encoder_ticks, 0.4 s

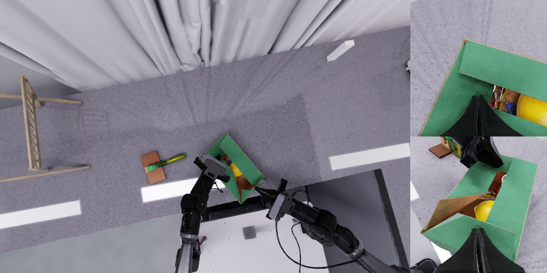R joints 38 68 -51 26 27 -33, 250 -36 148, 46 65 -60, 81 -59 -2, 0. L joints -20 91 -70 -35 32 47, 397 84 113, 55 -50 -67, -68 -73 -1, 0. Camera 430 129 867, 8 -1 -100, -20 -98 0
2481,2816,1465,2348,2356,1673,0,1824,3088,1250,1649,2408,2581,0

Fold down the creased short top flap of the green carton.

2453,2902,1430,2442,2344,1527,0,1824,3088,1250,1649,2408,2581,0
